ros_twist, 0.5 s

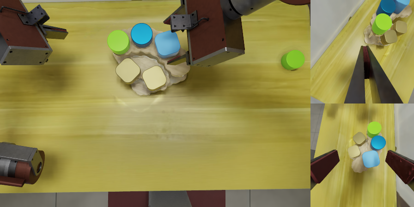R 529 18 245, -11 52 -85, 99 9 -7, 83. L 558 276 201, 18 -47 -86, -81 -57 14, 0. Camera 377 50 742, 4 1 -100, 1 -100 -1

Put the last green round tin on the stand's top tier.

right_twist: {linear: {x: 0.016, y: 0.003, z: -0.070}, angular: {x: 0.35, y: 0.31, z: -0.91}}
right_gripper: {position: 0.084}
left_twist: {linear: {x: 0.000, y: 0.000, z: 0.000}, angular: {x: 0.00, y: 0.00, z: 0.00}}
left_gripper: {position: 0.000}
